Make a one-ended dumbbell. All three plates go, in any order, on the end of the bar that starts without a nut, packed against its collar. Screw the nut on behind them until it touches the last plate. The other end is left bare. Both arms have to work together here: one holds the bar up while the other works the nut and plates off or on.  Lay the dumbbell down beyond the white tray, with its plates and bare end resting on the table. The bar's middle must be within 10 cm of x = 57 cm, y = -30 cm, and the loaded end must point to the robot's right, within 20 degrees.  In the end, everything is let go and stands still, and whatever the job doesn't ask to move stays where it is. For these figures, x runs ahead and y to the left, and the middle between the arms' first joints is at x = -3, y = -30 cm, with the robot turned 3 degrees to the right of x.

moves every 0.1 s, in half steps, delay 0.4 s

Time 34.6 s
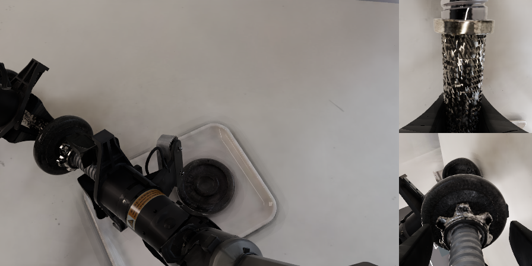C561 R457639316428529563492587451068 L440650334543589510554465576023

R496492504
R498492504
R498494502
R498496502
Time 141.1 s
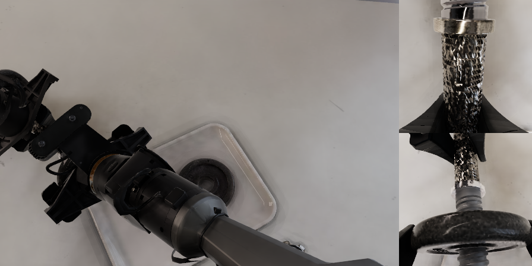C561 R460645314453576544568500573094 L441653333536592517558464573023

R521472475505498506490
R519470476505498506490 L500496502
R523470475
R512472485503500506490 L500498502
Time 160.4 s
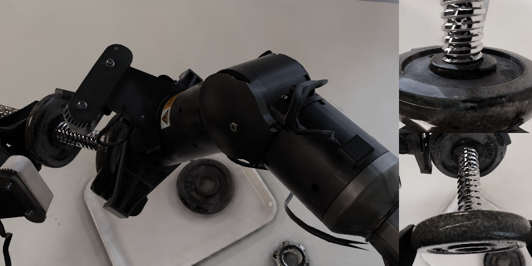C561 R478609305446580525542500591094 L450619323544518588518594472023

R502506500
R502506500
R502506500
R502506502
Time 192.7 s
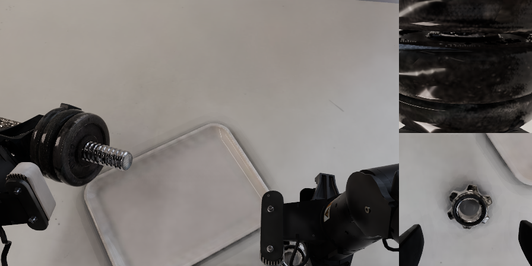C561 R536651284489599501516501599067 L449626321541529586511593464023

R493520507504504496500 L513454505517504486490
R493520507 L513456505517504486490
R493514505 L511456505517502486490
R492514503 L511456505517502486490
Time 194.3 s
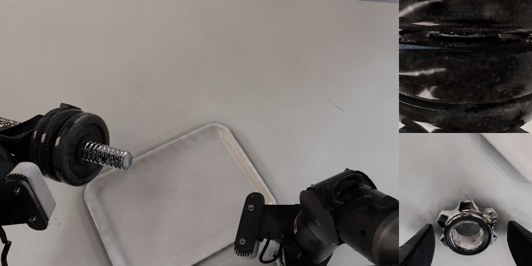C561 R535661285499600500530501595064 L449626321541529586511593464023

L511456505517504486490
L511456505517504486490
L513454505517504486490
L513454505517504486490
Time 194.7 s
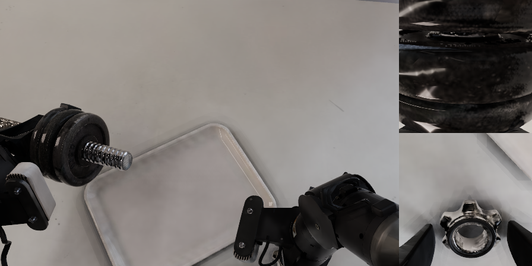C561 R534662285499600500529500596064 L449626321541529586511593464023

R500500500500500500470 L511456505517504486490
R500500500500500500470 L511456505517502486490
R500500500500500500485 L513456505517504486490
R500500500500500500490 L511456505517504486490
R500500500500500500490 L511454505517502486490
R500500500500500500490 L513456505517504486490
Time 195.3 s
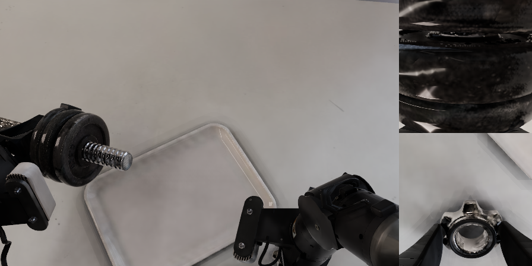C561 R534662285499600500529500596046 L449626321541529586510593464023

R498476500502498500490 L511456505517502486490
R498450500 L511456505517502486490
R493444505510486501490 L511456505517504486490
R485444510518476502490 L511456505517504488490
R480454516526466501490 L511456505517504486490
R478462515530462501490 L513456505517504486490
R478466517530460501490 L513456505517504486490
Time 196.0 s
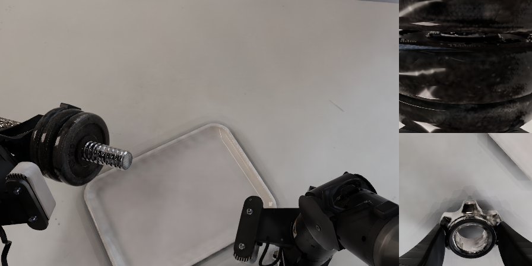C561 R534658285499600501527499596046 L449626322541529586511593464023

R476466519532458502490 L513456505517504486490
R474464519532458502490 L511456505517504486490
R472464519532458502490 L511456505517504486490
R472462521532458502490 L513454505517504486490
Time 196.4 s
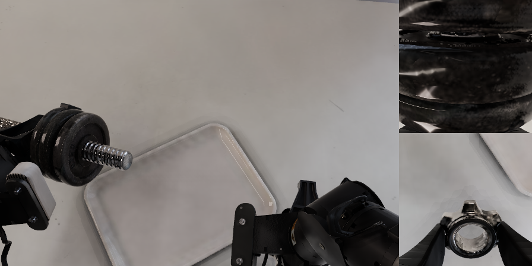C561 R531653286498599514508486599046 L449626321541529586511593464023

R472462521534458502490 L513456505517504486490
R470462520534458502490 L511456505517504486490
R468460520534458502490 L511456505517504486490
R468458520534458502490 L513456505517504486490
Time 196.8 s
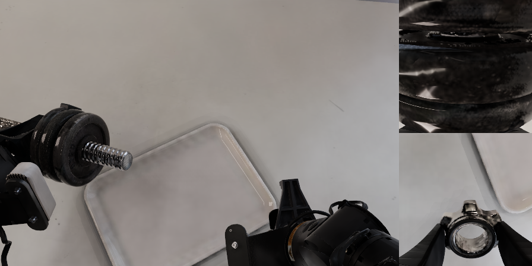C561 R528649288493596528485471595046 L449626321541529586511593464023

R468456522534458502490 L511456505517504486490
R466456520534458502490 L511454505517504486490
R464456520536458502490 L513456505517504486490
R464454520536458502490 L513456505517504486490
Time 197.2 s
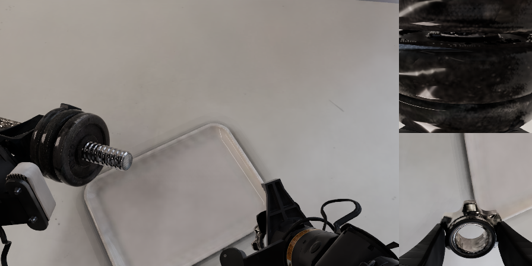C561 R524645290485590541464457583046 L449626321541529586511593464023

R464452520536458502490 L513456505517504486490
R462450520536458500490 L511454505517502486490
R462450520536460500490 L511454505517502486490
R464450518538462502490 L511456505517502486490
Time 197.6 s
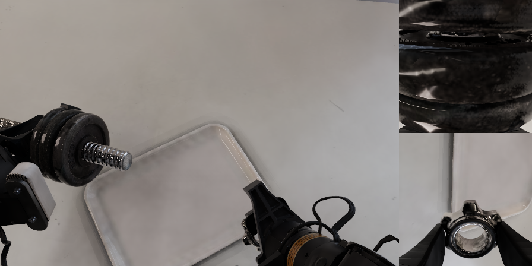C561 R520641292475583550446445564046 L449626321541529586510593464023

R464448518538462502490 L511456505517502486490
R462448518538462502490 L511456505517504488490
R464446520538464502490 L511456505517504488490
R466446520540462501490 L511456505517504488490
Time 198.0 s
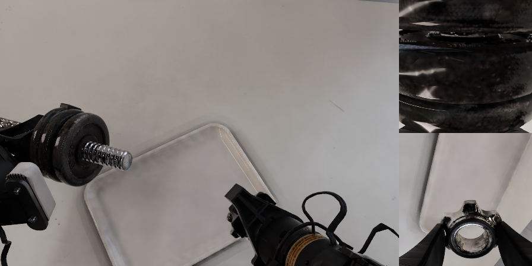C561 R514636294464574557433437539046 L449626322541529586511593464023

R466446520540464501490 L513456505517504488490
R466444522538466502490 L513456505517504488490
R466446522536466502490 L513456505517504488490
R464448522538464502490 L511456505517504488490
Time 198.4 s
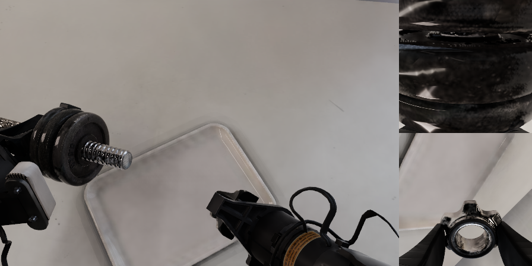C561 R508631296451564559425435510046 L449626322541529586511593464023

R462444522540464501490 L511456505517504488490
R460440523540464501490 L511456505517504488490
R463440524540464501490 L513456505517504488490
R462440522541464503490 L513456505517504488490
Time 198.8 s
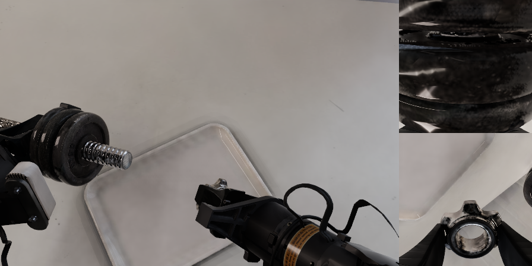C561 R504626298440555559425436483046 L449626322541529586511593464023

R462442522541464503490 L513456505517504488490
R464442520541466503490 L511456505517504488490
R464442520541466503490 L511456505517504488490
R466442520541466503490 L511456505517504488490
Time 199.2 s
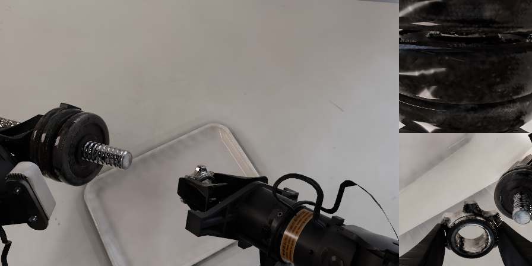C561 R498621300429544554431443456046 L449626322541529586511593464023

R468442520541464503490 L511456505517504488490
R468442518541464505490 L513456505517504488490
R470444518543466505490 L513456505517504486490
R479454512531478505490 L511456505517504488490
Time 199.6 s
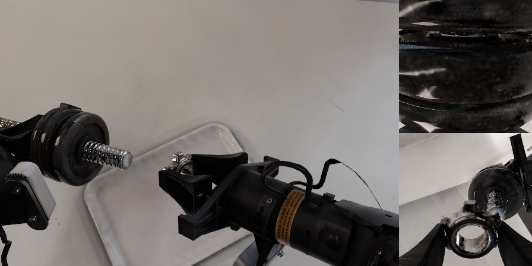C561 R492615302419535547442454433046 L449626322541529586511593464023

R491464511519488506490 L511456505517504488490
R499472510509496505490 L511456505517504488490
R501476510507500505490 L513456505517504486490
R501476510505500506490 L513456505517504486490
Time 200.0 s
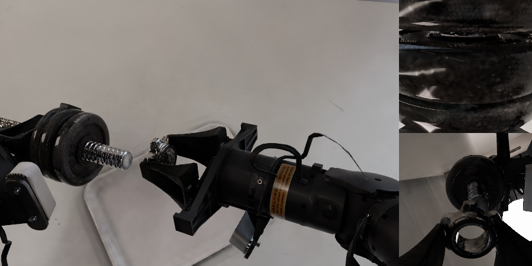C561 R487610304411527536457469415046 L449626321541529586511593464023

R501476510505502506490 L513456505517504488490
R501478510505502506490 L511456505517504488490
R501486506 L511456505517504488490
R500488504 L511456505517504486490
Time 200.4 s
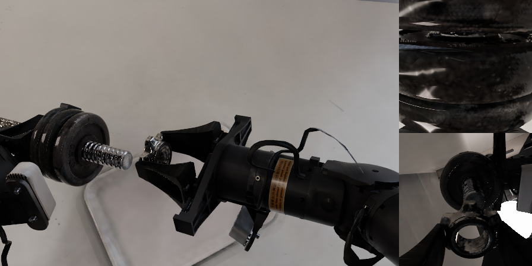C561 R486609304410526534459471414046 L449626321541529586511593464023

R500492502 L511456505517504486490
R500496502 L511456505517504486490
L511456505517504486490
L513456505517504486490
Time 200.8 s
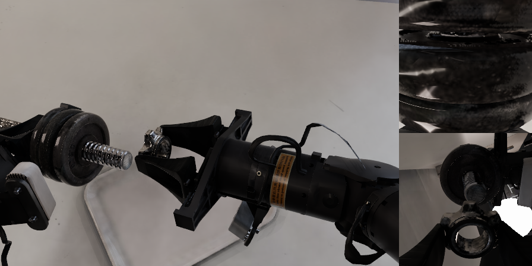C561 R486608305409524535459471414046 L449626321541529586511593464023

L513456505517504486490
L513456505517504486490
R493512495492502503490 L511456505517504486490
R489522489485502506490 L511456505517504486490
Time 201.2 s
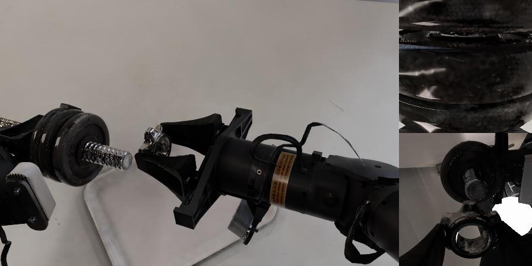C561 R486607305410523536459471414046 L449626321541529586511593464023

R486528485483502506490 L513454505517504486490
R482536484482502504490 L513454505517504486490
R480538484482500502490 L511456505517504486490
R482534486484500502490 L511456505517502486490
R485532488486500500490 L513456505517504486490
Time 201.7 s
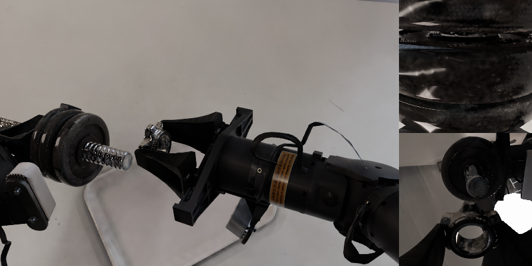C561 R486607305410522537458467415046 L449626321541529586510593464023

R485530492488500499490 L511456505517504486490
R483528494490500499490 L511456505517502486490
R482526498490500499490 L513454505517504486490
R486522498492500497490 L511456505517502486490
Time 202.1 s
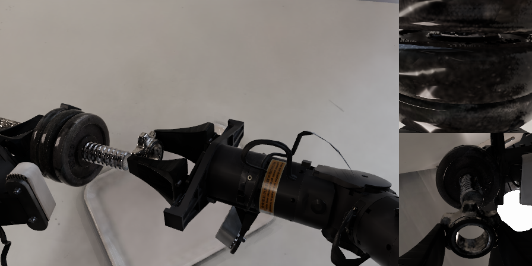C561 R484610304409522536458462418046 L449626321541529586511593464023

R490518497496500496490 L511456505517502486490
R494514499 L511456505517504486490
R496514498 L511456505517504488490
R496516498 L511456505517504486490
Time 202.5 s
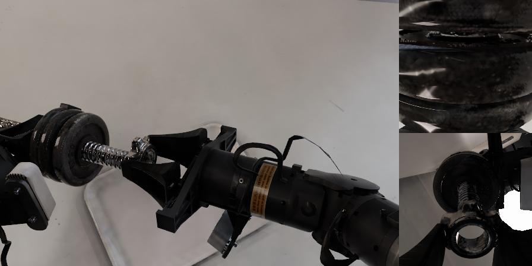C561 R482612304409522536458459419046 L449626321541529586511593464023

R496516496 L513456505517504486490
R496512498 L513456505517504486490
R498508498 L511456505517504486490
R500504498 L511456505517504486490
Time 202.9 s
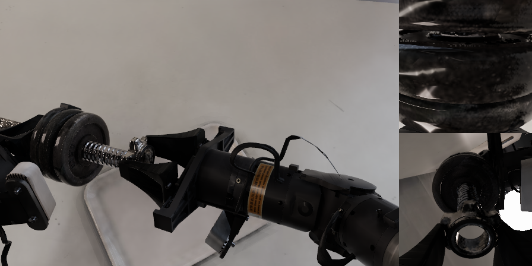C561 R481612304409522536458458419046 L449626321541529586511593464023

L513456505517504486490
L513456505517504486490
L511456505517504486490
L511456505517504486490
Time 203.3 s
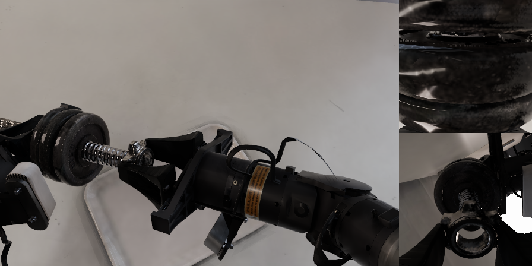C561 R481614304410524535458458420046 L449626321541529586511593464023

R498502498498500500490 L513456505517504486490
R494504499496502500490 L513454505517504486490
R490506501 L511454505517504486490
R488506503 L511456505517502486490
R487506506496500502490 L513456505517504486490
R485502508 L511456505517504486490
R489498507 L511456505517502486490
R492498503 L513454505519504486490
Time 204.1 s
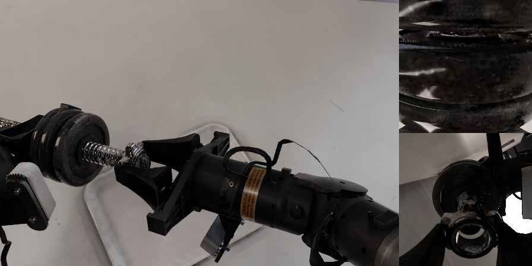C561 R480615303410524535457457421046 L449626321541529586511593464023

R494496501 L516452502519506486490
R496498500 L518452502519506486490
R496498500 L518452502519506488490
R496496500 L518452502519506488490
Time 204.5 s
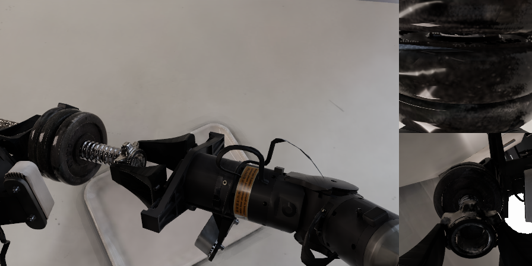C561 R478615304410524536457456421046 L448626322540530587511592463023

R496496500 L518452502519506488490
R496498498 L518452502519506488490
L518452502519506488490
L520452502519508488490
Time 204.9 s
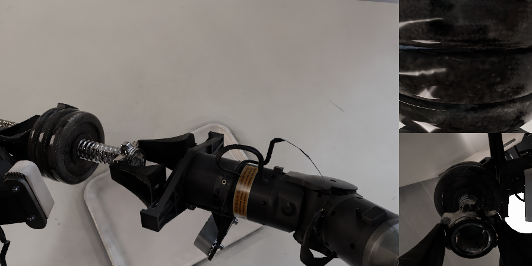C561 R478615304410524536457456421046 L448627322540530587511592463023

L520452502519508488490
L520452502519508488490
L518452502519508488490
R504496496 L520452502519508488490
R509494495502500500490 L520452502519508488490
R513492492 L520452502519506488490
R517490492504500500490 L520452502519506488490
R517492492 L518452502519506488490
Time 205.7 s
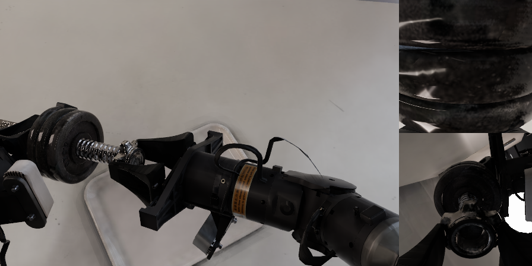C561 R478615305410524536457456421046 L447627322540530587512592463023

R513494494 L516452502519506488490
R512496497 L515452504519506488490
R512498497 L515452504519506488490
R512498497 L515452504519506488490
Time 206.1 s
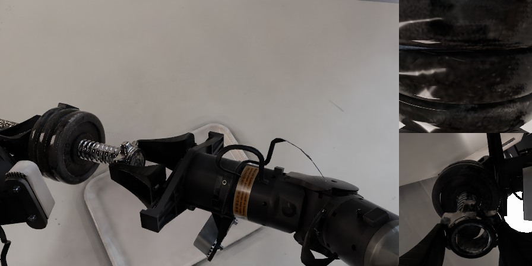C561 R478614304410524536457456421046 L448627322540530587511592463023

R512498497 L515452504519506488490
R510498501 L515452504519506488490
R508498503 L515452504519504486490
R506500503 L513450505519504486490
L513450505519504486490
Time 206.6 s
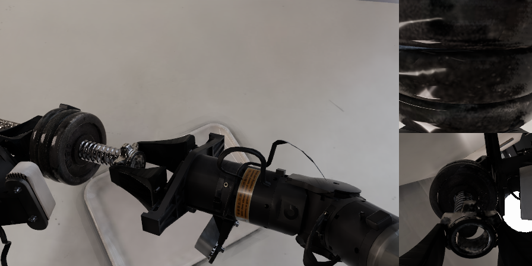C561 R479614303409523535458456421046 L448627321541530586511592463023

L511450505519504486490
L511452505519504486490
L513450505519504486490
R498502502 L513450505519504486490
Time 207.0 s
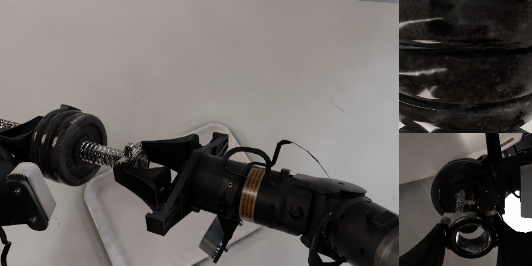C561 R480614303409523536458457420046 L449627321541530586511592463023

R496504504498500498490 L513452505519504486490
R493504505 L513450505519504486490
R489506507 L513450505519504486490
R485506510 L513452505519504486490
R481508510 L511452505519504486490
R485510510 L511450505519504486490
R489508507 L513450505519504486490
R491508507 L515452504519504486490
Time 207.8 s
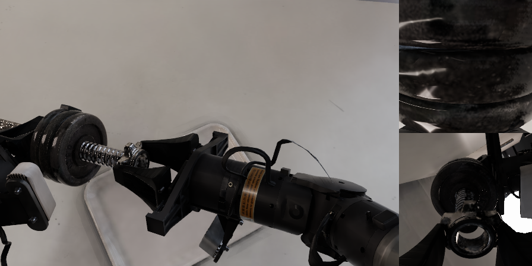C561 R479614304409523535458457420046 L449627321541530586511592463023

R491508507 L515450504519504486490
R493508507 L513450505519504486490
R493506507 L513452505519504486490
R494504505 L513450505519504486490
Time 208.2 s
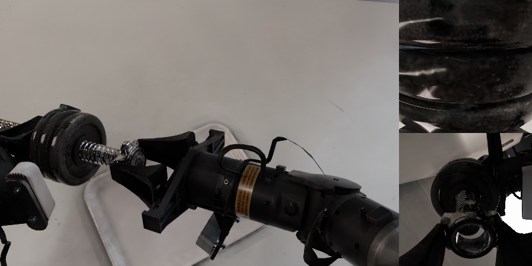C561 R479614304409524535458457420046 L448627321541530586511592463023

R496502502 L513450505519504486490
L513452505519504486490
L513452505519504486490
L513450505519504486490
L513450505519504486490
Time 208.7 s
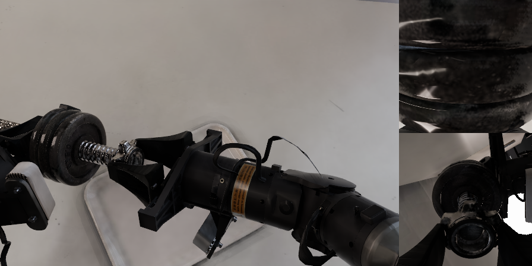C561 R478615305410524535457457420046 L448627321541530586511592463023

L513450505519504486490
R500500500456510519490 L513452505519504486490
R498500500414520536490 L513450505519504486490
R498500500381528548490 L513450505519504486490
R498498500371530551490 L513452505519504486490
R498500500369530553490 L513452505519504486490
R498500498369530553490 L513450505519504486490
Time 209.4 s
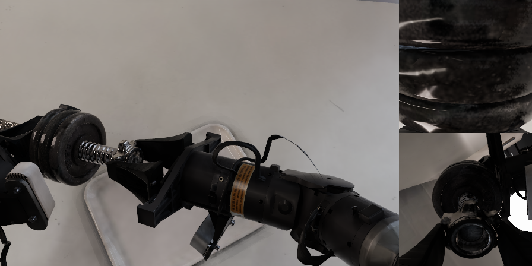C561 R478615305410524535457439433046 L448627321541530586511592463023

R498500496369530553490 L515450504519504486490
R498498496369530553490 L515452504519504486490
R496498496369530553490 L515452504519504488490
R496498496369530553490 L515452504519506488490
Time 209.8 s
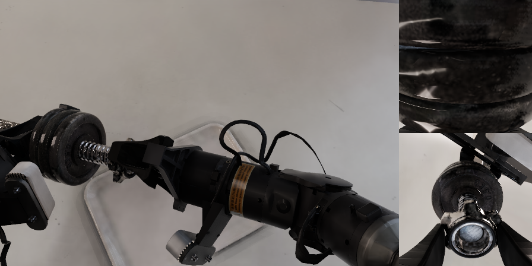C561 R477616306410524536475403502046 L448627321541530586511592463023

R496498496369530555490 L515452504519506488490
R496498496369530555490 L515452504519506488490
R496496496369530555490 L517452504519506488490
R498496496367530555490 L517452504519506488490
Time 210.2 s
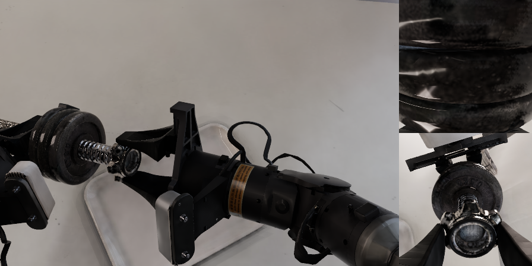C561 R477616306410524537510429570046 L448627322540530587512592463023

R498496496369530555490 L516452502519506488490
R498496498369530555490 L516452502519506488490
R498496498369530555490 L516452502519506488490
R498498498369530555490 L518452502519506488490
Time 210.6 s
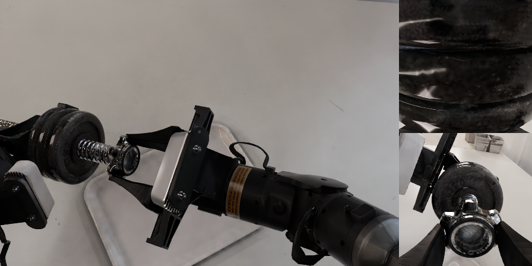C561 R477617305410524537538501592046 L448627322540530587512592463023

R498498498369532553490 L518452502519506488490
R498498500369532553490 L518452502519506488490
R500500500456510519524 L518452502519506488490
R500500500544490483524 L518452502519506488490
